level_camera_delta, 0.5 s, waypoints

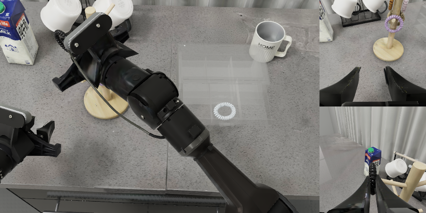R -163 469 406, -71 21 68, 69 -3 73, 8. L -255 626 317, 20 54 82, 97 2 -26, 34. Camera 793, 0 87 50, 100 0 0

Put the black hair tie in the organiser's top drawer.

R600550460519485431495 L500501500500500500501
